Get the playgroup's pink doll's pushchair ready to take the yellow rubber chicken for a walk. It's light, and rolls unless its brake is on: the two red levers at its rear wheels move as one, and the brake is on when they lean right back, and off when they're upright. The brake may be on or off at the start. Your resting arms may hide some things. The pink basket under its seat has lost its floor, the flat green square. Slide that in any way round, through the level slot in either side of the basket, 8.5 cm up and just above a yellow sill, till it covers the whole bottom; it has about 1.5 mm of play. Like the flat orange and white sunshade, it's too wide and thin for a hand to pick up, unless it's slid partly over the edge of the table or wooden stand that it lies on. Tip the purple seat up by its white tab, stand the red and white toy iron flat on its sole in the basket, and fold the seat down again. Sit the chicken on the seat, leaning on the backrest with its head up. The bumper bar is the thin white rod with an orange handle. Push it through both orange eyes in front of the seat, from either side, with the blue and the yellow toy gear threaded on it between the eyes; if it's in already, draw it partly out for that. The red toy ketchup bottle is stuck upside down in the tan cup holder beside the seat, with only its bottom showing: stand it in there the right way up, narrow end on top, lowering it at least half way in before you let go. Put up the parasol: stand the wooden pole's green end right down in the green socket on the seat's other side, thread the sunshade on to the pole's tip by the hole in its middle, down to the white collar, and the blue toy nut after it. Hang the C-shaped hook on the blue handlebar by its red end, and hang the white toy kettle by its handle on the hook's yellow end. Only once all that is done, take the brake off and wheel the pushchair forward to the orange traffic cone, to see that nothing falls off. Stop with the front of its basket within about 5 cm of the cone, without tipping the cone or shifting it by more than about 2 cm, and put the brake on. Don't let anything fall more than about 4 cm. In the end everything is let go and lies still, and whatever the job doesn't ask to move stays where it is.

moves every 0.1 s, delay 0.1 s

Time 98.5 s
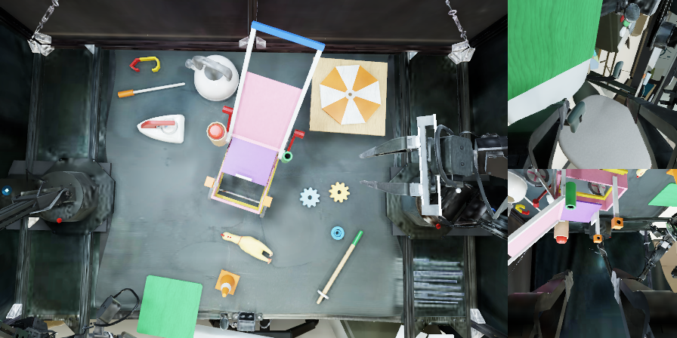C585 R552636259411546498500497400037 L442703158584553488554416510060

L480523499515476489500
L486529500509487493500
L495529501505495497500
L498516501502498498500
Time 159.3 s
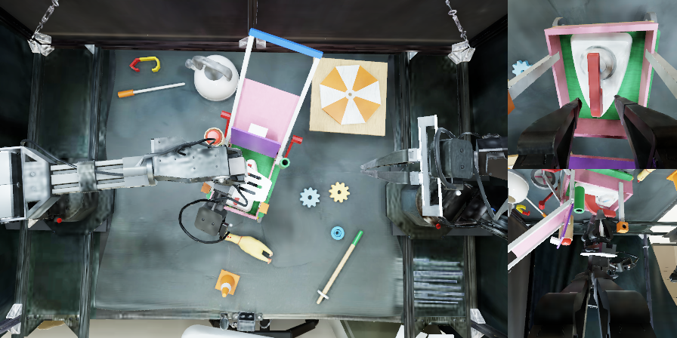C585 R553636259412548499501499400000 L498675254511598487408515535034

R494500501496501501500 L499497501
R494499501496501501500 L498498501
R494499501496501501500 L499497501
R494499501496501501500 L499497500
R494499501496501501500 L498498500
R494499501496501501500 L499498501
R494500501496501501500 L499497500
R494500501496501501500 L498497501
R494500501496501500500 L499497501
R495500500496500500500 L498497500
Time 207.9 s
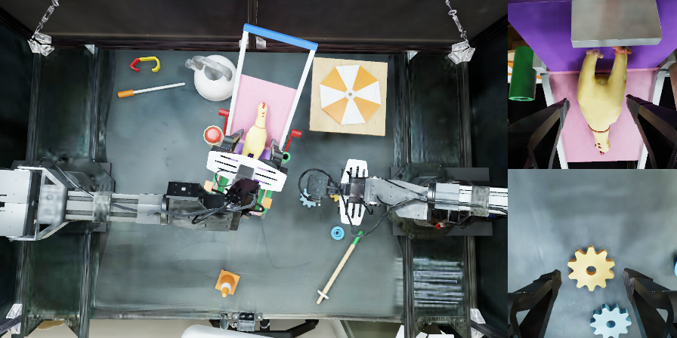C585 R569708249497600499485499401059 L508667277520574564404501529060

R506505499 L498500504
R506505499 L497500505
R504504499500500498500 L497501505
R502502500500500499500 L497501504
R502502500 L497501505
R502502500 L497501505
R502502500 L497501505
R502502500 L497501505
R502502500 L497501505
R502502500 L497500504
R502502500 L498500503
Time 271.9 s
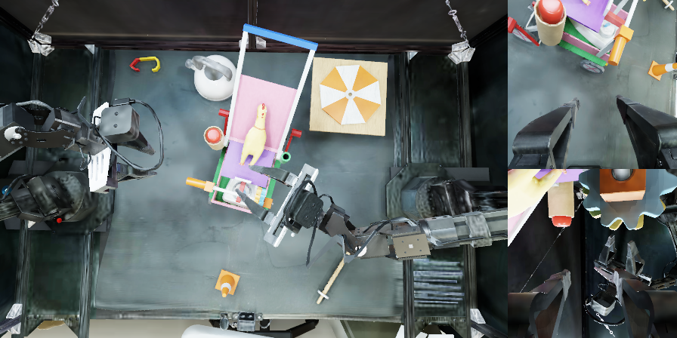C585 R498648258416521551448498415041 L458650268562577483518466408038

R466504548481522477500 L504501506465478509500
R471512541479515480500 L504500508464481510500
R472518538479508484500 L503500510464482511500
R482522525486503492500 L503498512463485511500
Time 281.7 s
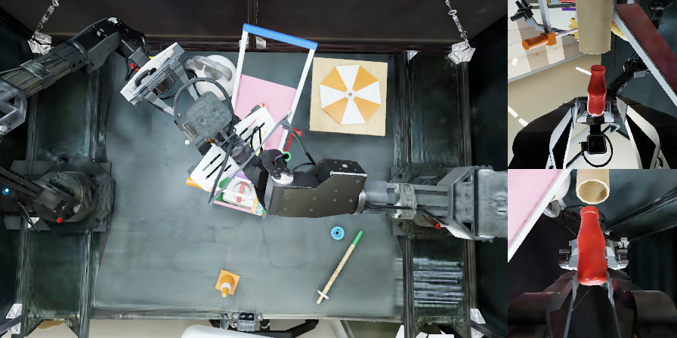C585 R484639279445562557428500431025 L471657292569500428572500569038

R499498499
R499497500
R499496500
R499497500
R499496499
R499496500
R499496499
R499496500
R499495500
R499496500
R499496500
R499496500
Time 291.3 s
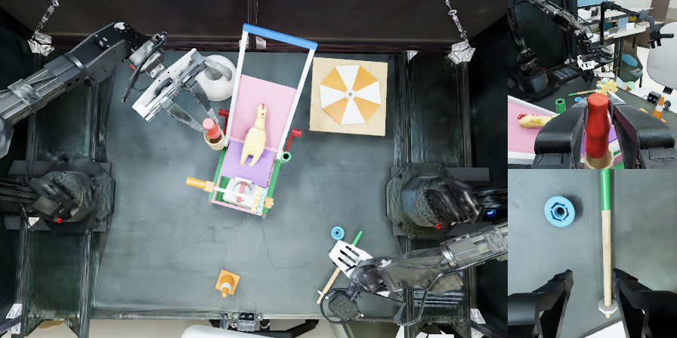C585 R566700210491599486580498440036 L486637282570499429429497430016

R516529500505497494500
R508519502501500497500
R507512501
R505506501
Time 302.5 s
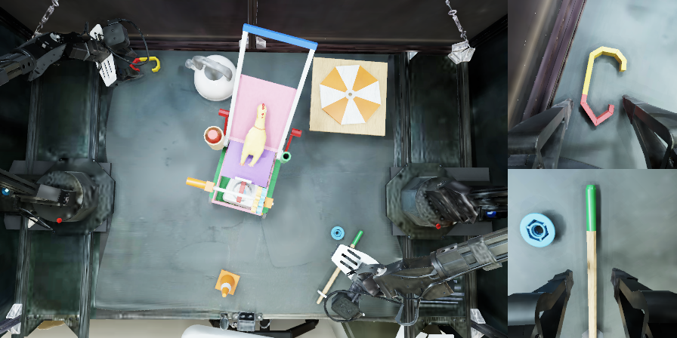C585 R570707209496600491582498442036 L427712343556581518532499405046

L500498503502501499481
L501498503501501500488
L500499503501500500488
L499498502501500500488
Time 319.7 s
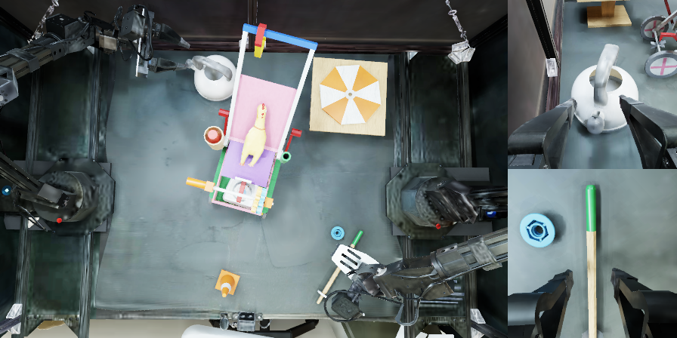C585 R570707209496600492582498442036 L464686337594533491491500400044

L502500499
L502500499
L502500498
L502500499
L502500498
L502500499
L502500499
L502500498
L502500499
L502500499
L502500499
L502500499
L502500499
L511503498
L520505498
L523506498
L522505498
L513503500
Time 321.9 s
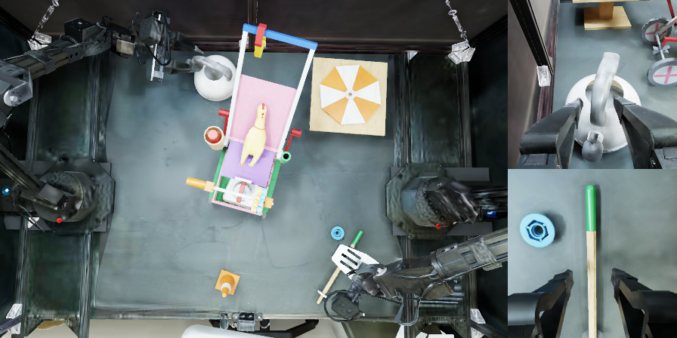C585 R570707209496600492582498442036 L473689336594533490490499401022

L499499502500500500494
L500498502501500500494
L500499502500500500494
L498499502
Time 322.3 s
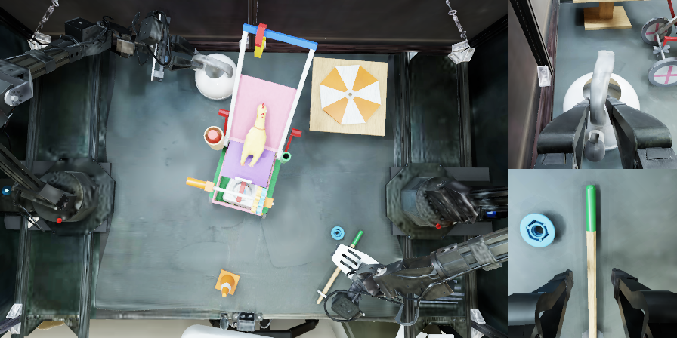C585 R570707209496600492582498442036 L473689336594533490490499401013

L497499502
L497500502
L498500502
L497499503
L498499502
L498499502
L498500502
L498500502
L498499502
L498499503
L498499502
L498499502
L498500502
L498500502
L498499503
L498499503
L498500503
L498499503
L499499502
L498499503
L498500503
L498500503
L498500503
L499500502
L500499502
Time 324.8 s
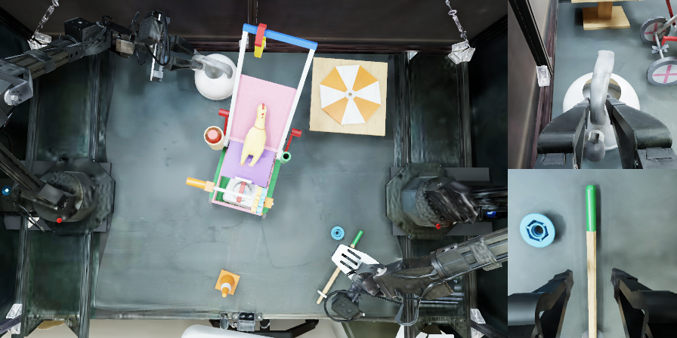C585 R570707209496600492582498442036 L472689336594533489489499401013

hold
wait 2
L502478498504502500490
L503458495507504500490
L505438489515510501490
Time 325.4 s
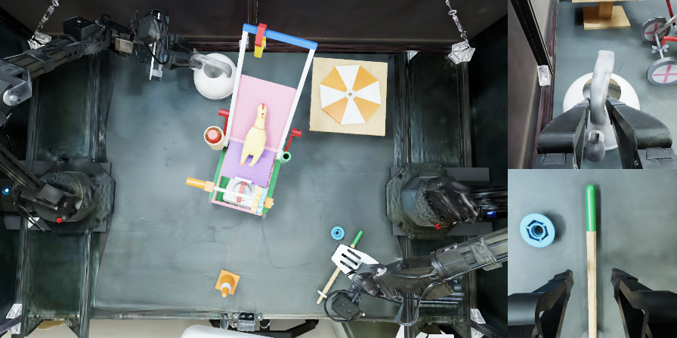C585 R570707209496600492582498442036 L472687336594534489489499401013

L508430482521515501490
L514428480520516503490
L519426480516514504490
L521439489507500509490
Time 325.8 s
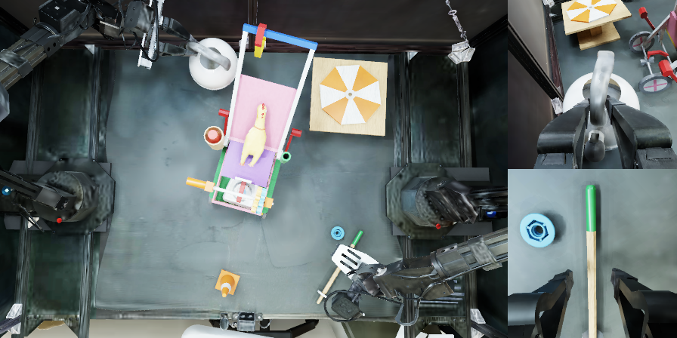C585 R570707209496600492582498442036 L474665332591539483475517405013

L521454498500485514490
L522458506500479512490
L522453511504480508490
L532456509499490501490
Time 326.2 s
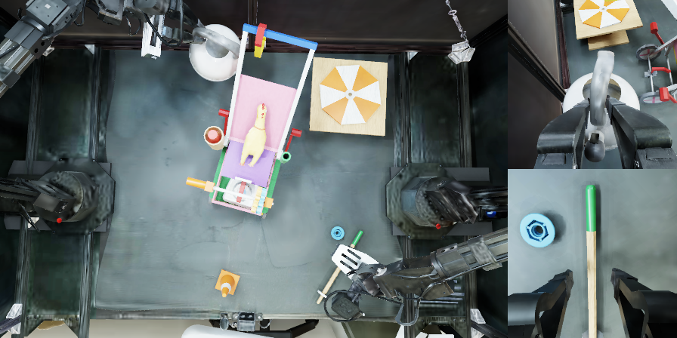C585 R570707209496600492582498442036 L481650333585553496488513402013

L541463507493499496490
L544476499492503495490
L541486493494504496490
L536490488497503497490
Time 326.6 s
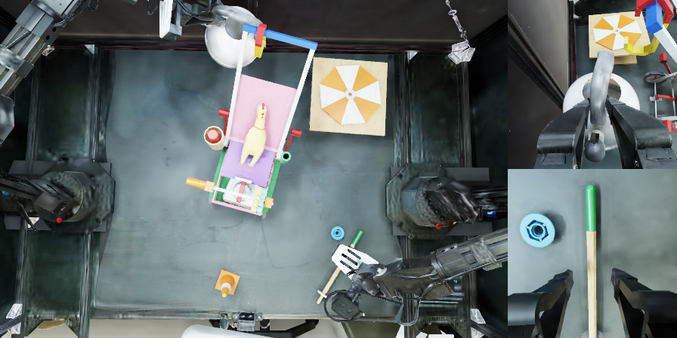C585 R570707209496600492582498442036 L493639336586552497493506400013

L530494487499502498490
L520495490
L511495495
L505497498
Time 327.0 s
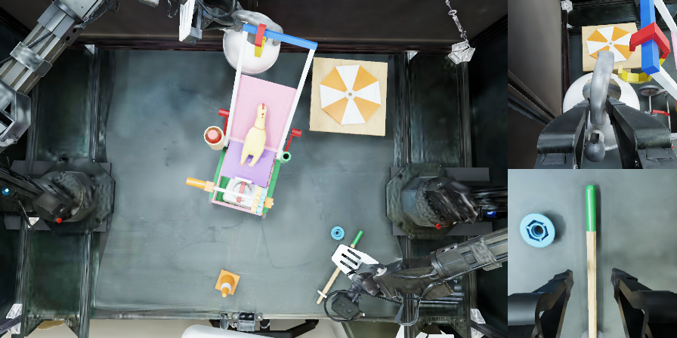C585 R570707209496600492582498442036 L501639333586551494491503400013

L502499499
hold
L502498499
L503500498
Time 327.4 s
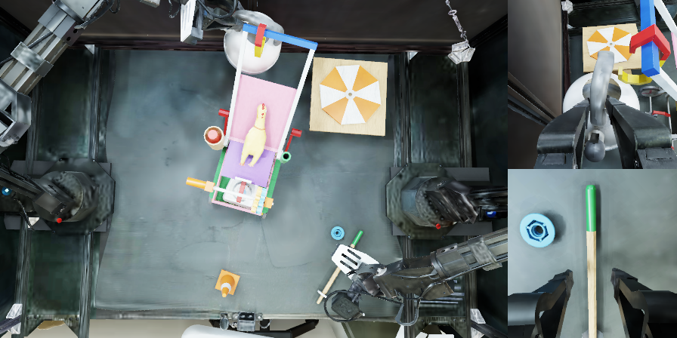C585 R570707209496600492582498442036 L501638333586550495491504400013

L502499498
L502499498
L502499498
L502499498
L503500498
L502499498
L501499498
L502499498
L502500497
L502500498
L501499498
L502499498
L502500498
L502499497
L501499498
L502499498
L502500498
L501500497
L502500498
L501499498
L502499497
L502499497
L504494494502500501490
L506488489503501502490
L506488489503501501490
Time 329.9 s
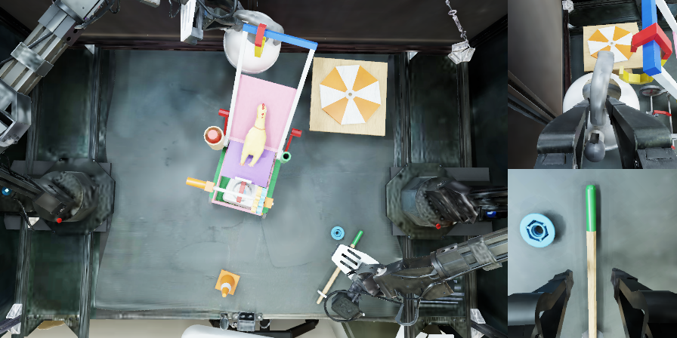C585 R570707209496600492582498442036 L501639333586551495492504400013

L505487491503501500490
L501491488
L498494485501500499490
L497495480
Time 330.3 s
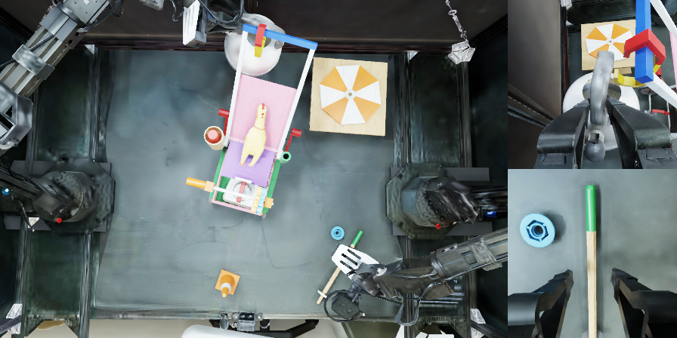C585 R570707209496600492582498442036 L502638331585553496492505400013

L497496478
L498495478
L498495480
L500495485
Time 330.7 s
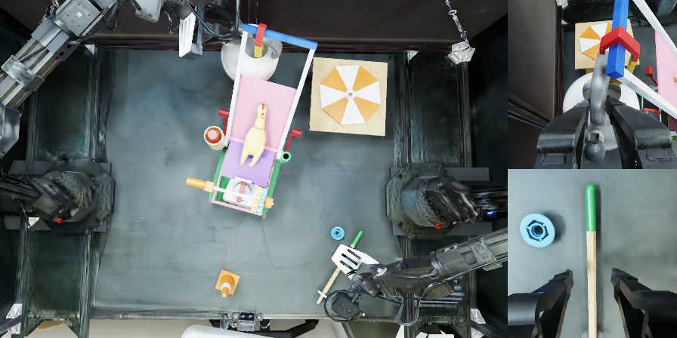C585 R570707209496600492582498442036 L500639326585553496492505400013

L501495490
L501499495500501497490
L502503496500500495490
L504511498498500494490
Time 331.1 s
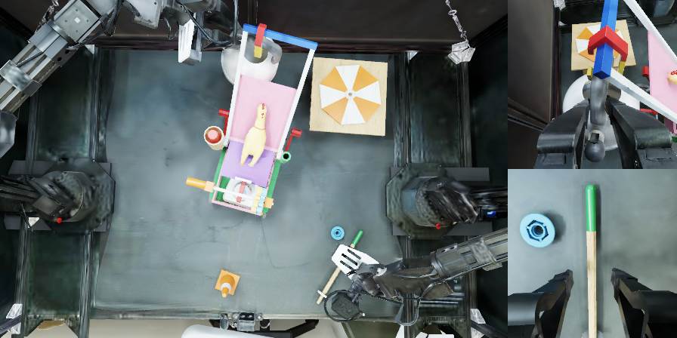C585 R570707209496600492582498442036 L500639324585552495491505401013

L505515498497500494490
L504516499497499493490
L504517501497498493490
L502512502497498496490
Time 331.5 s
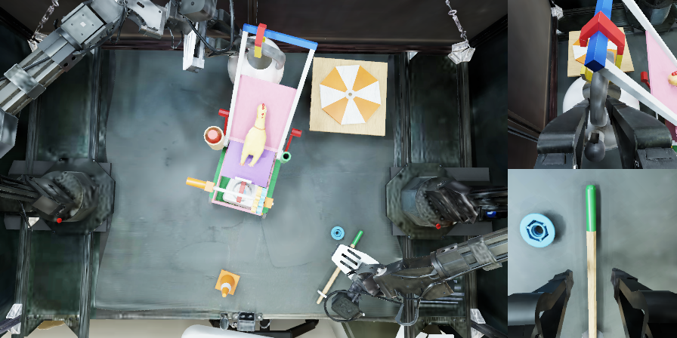C585 R570707209496600492582498442036 L502643323589545493490504401013

L501506501
L499504501
L500502500500500500490
L500503500
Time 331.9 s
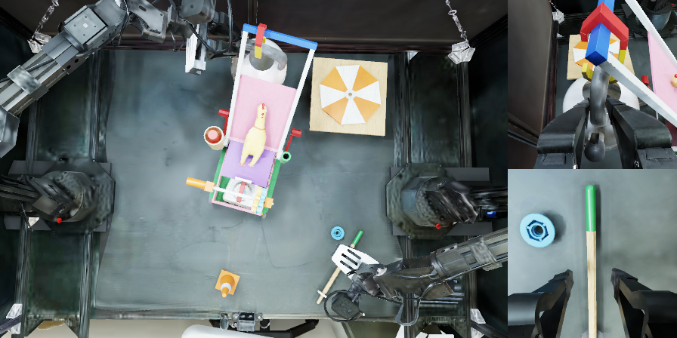C585 R570707209496600492582498442036 L502645323590542493491503400013

L500503500
L500503500
L500502500
L500502500
L499503500
hold
L500502500
L500502500
L499502501
L499503501
L500502500
L500502501
hold
L500503501
L500502501
L499503500
L499502501
hold
hold
L499502501
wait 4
R501511501501499499500
R503521503
R503524502
R503522502 L500502500
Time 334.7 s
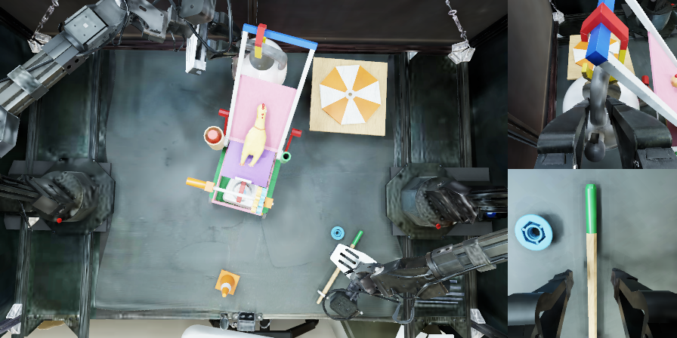C585 R570711209496600492582498442036 L502645323590542493491503400013

R503514501
R502507501 L499502500
R503503501501500499464
R503502502501500499464
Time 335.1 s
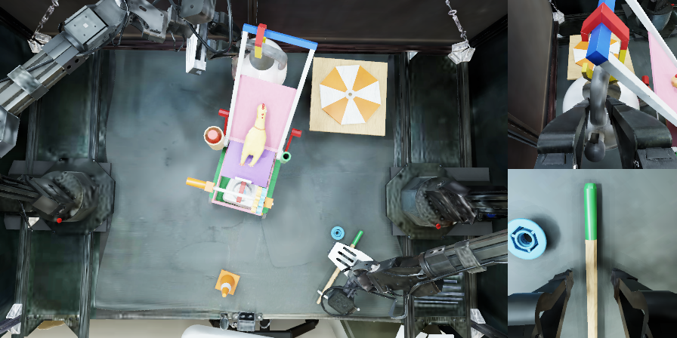C585 R570715210496600492582498442029 L502645323591542493491502400013

R504502501500500498478
R504502501500500498491
R503502501500500499491
R503502501501500499491
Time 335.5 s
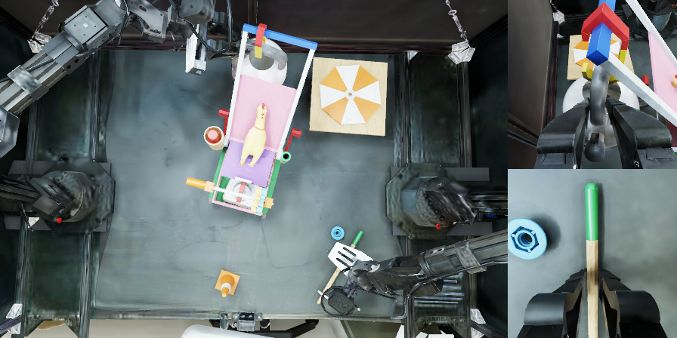C585 R570715210497600492582498443009 L502645323591542493492502400013

R501501500
R499500499500500500491
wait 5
L500499500500500500524
L500500500500500500524
L501499501500500499519
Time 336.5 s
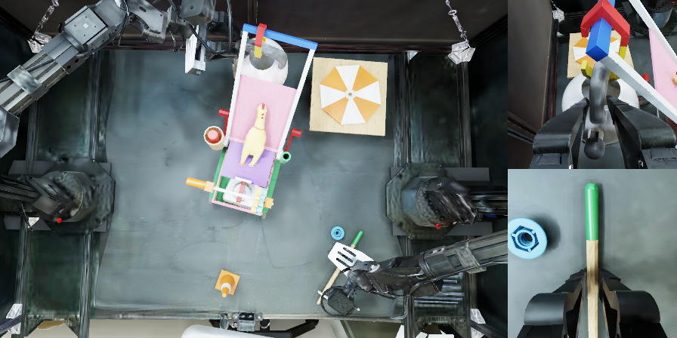C585 R570715210497600492582498443009 L502646323590543493491503400025

L502496500
L502496500
L503496499
L503495499
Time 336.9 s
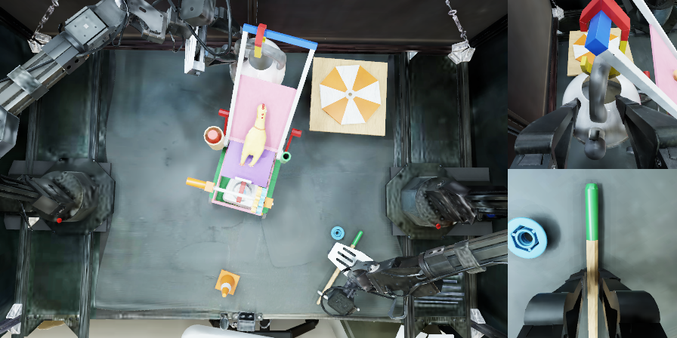C585 R570715209497600492582498443009 L501646323590544493491503400036

R496481504499503501491 L492489501
R491461507497506503491 L480483502
R481447521494515507491 L468478497499494492500
R473443533491523511491 L462474490500489487500
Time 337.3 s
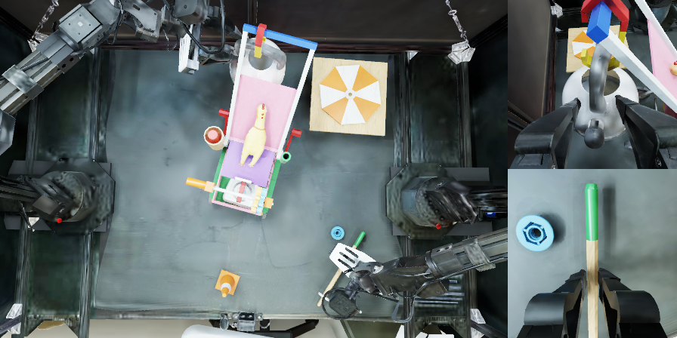C585 R569708210495599490580498440009 L497646323590543493491502400036

R470444545491528515491 L465475476498481479500
R471445550492529518491 L470476465496476473500
R471448552496527523491 L476481470495475474500
R470451553500526527491 L481488477494476477500
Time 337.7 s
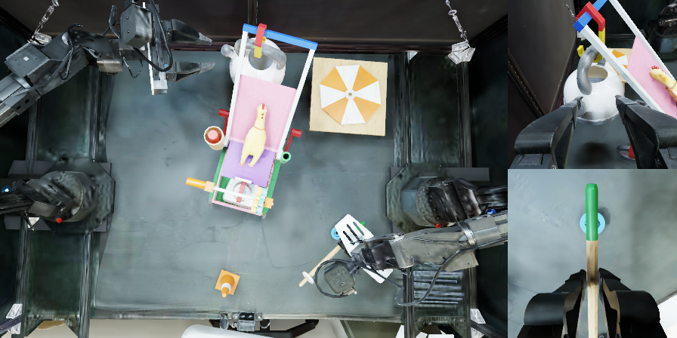C585 R560690223473595485557504418009 L483639316597522514514503401036

R471448551501524530491 L486495488494477483500
R474446550501522531491 L488499495495477488500
R479446552499522530491 L490497496498479501500
R482446554496523530491 L492493498500482510500
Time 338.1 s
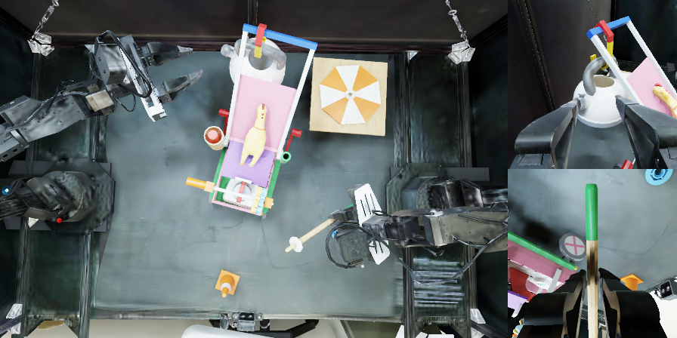C585 R549673238439579497528518406009 L476637312591505542542501409036

R490467538497515519491 L497495494498489511500
R487467538497515521491 L484490490496492516500
R482461540496516526491 L470485487497492523500
R471452549494518534491 L460487470494499525500
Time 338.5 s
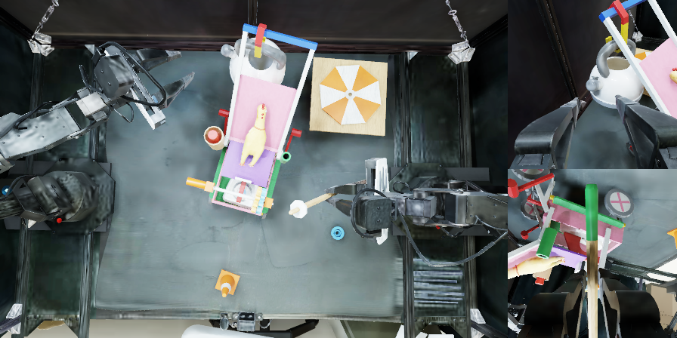C585 R543659251419558508503518402009 L471637310580524555554511417036

R479469535496512523491 L475490474496502516500
R475470533496510524491 L475495460489508513500
R476478524497506521491 L482495442485517509500
R477479524498506521491 L487493426483525506500
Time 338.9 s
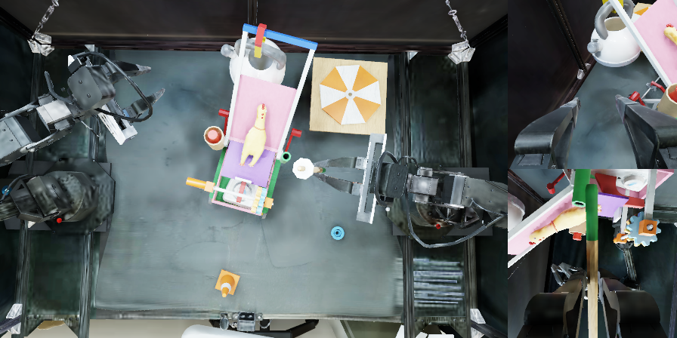C585 R532646262406529518484509402009 L459637300573546551548518414036

R484488517499503515491 L497486420485530499500
R488492513499502511491 L501481419487532495500
R487499513499501514491 L503477432490528492500
R483504516499500518491 L503477445492523492500
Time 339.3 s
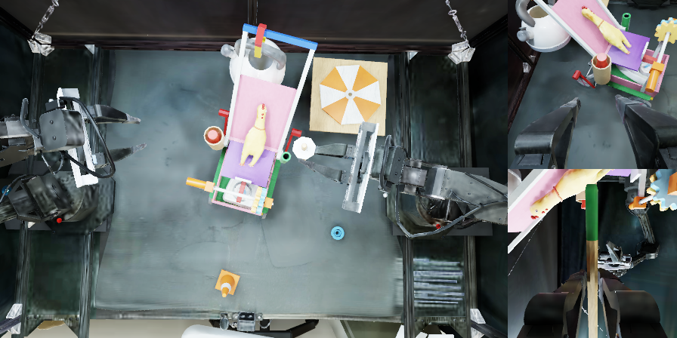C585 R525641266403511521479502402009 L455634276583554517516505402036

R488513513500500513491 L504482467495514494500
R496520508500501506491 L505487484497507496500
R500515505 L506493493498503498500
R502510504 L506496495
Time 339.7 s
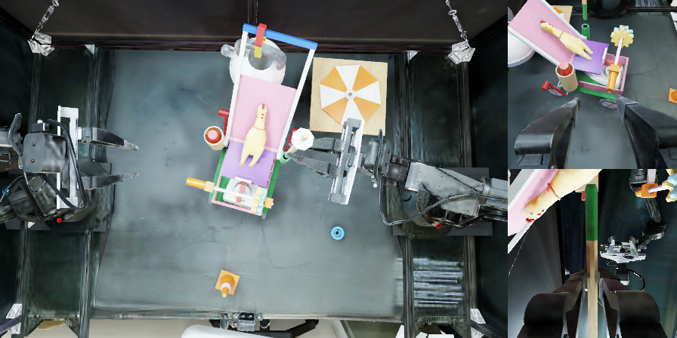C585 R521644269402497521479498402009 L455631266587550502502500400036

R502502503501501500491 L506495496
R501498502501500501491 L506496497
R501499501 L505496497
R501499502 L505496498
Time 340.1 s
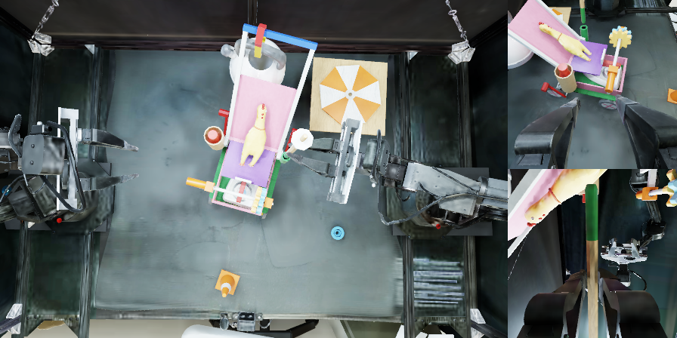C585 R521645269402497521479498402009 L455631265587549501501501400036

R502499503 L505497498
R502499502 L505496498
R502500503 L505497498
R502500503 L505497498
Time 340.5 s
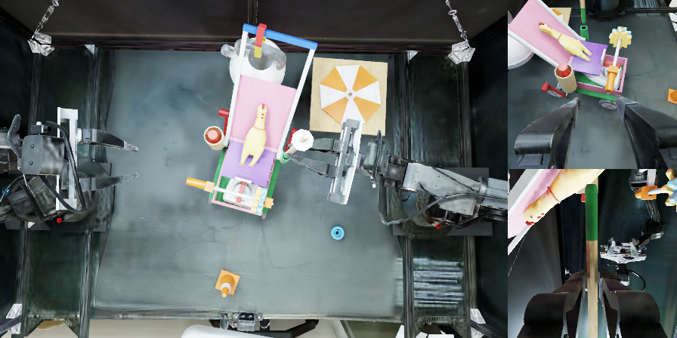C585 R521645269402496521479499402009 L455631265587549502501501400036

R502500504 L505497498
R502500503 L505497498
R501500503 L505497498
R502500503 L506497498
R501499503 L506497498
R501500502 L505497498
R502500503 L505497498
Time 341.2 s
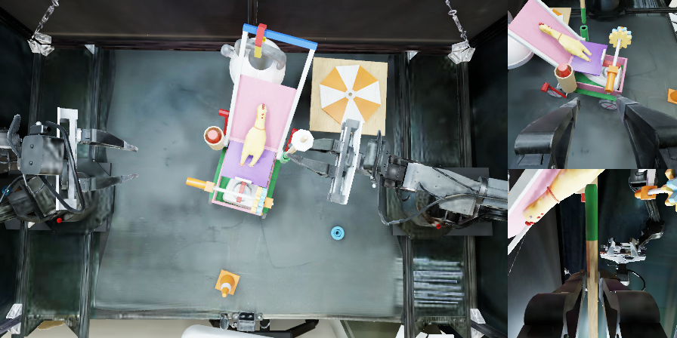C585 R521645269402496521479498402009 L455631265587549502501501400036

R502499503 L505498498
R501499503 L505497498
R501499503 L505497498
R501499503 L505497498
R502500503 L505497498
R502500503 L505497498
R502500503 L505498498
R502499503 L505497498
R502500503 L505497498
R502500503 L505497499
R502500504 L505497499
R502500503 L505497499
R502502504 L505498499
R502504504 L505498499
R503506505 L505497499
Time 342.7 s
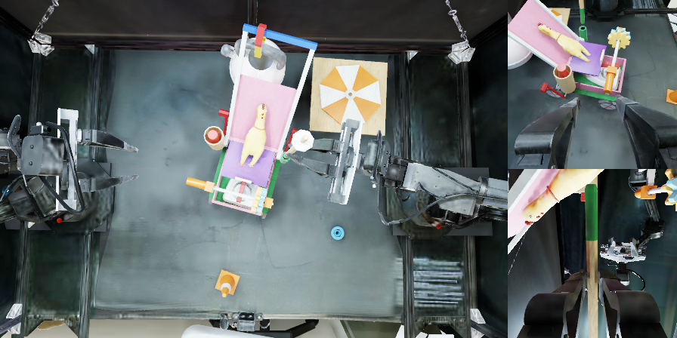C585 R521644268402496520480499402009 L455631265587549501501500400036

R503509506499501499491 L504496499
R503510506 L503496499
R503511506 L503496500
R503510505 L503496500
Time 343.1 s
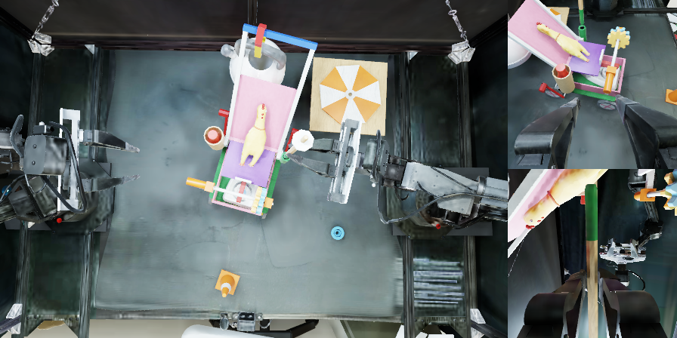C585 R521646269402496520480498402009 L455631265587549500501499400036

R502509505 L503496500
R502509505 L503497500
R502510506 L503497500
R503510506499502500491 L503497500
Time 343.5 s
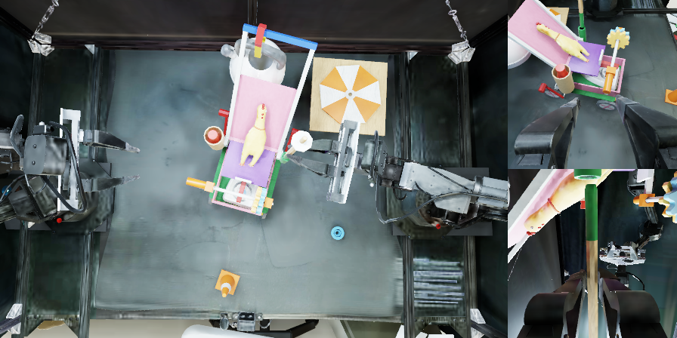C585 R521648269402496520480498402009 L455631265587549500501499400036

R503511505 L503497500
R503510505 L503496500
R502512504 L503497500
R502514504 L503496500
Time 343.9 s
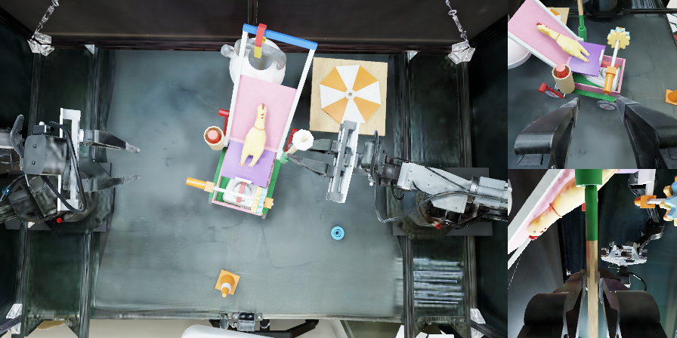C585 R521649269402495520480496402009 L455631265587549500501499400036

R502515504 L503496500
R500500500500500500491 L503496500
R500500500 L503497500
L503496500
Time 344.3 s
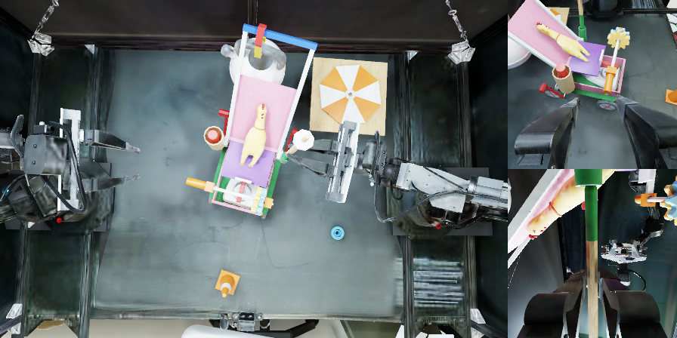C585 R521649269402493521480496402009 L455631265587549500501499400036

L503496500
L503496500
R500494501 L503496500
R500487502502500499491 L503496500
R500486502 L503496500
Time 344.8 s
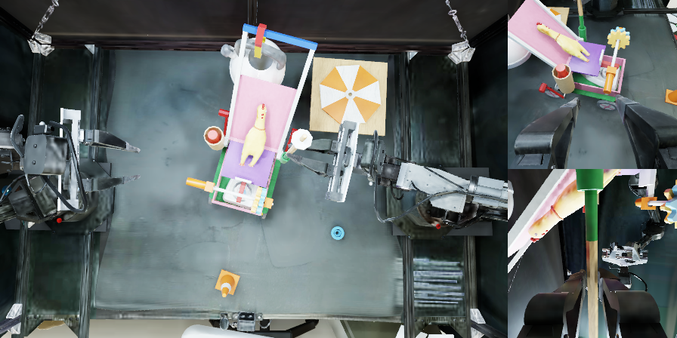C585 R521649269402495521479497402009 L455631265587549500501499400036

R501488502 L502496500
R501495503 L502497500
R501497502500501501491 L502497499
R501497501 L502498500
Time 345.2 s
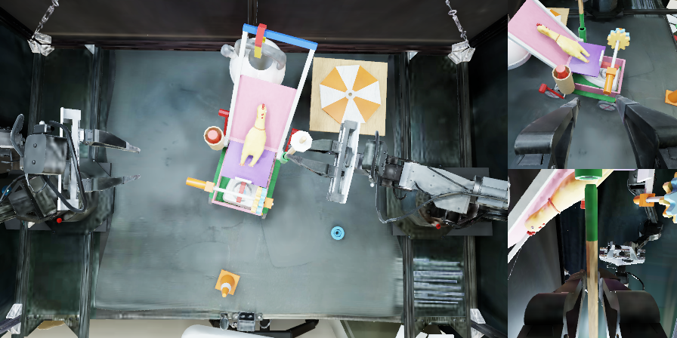C585 R521648269402496520480498402009 L456631265587549500501499400036

R501498502 L502498499
R500498501 L501498500
R501497502 L501497500
R500498501 L502498500
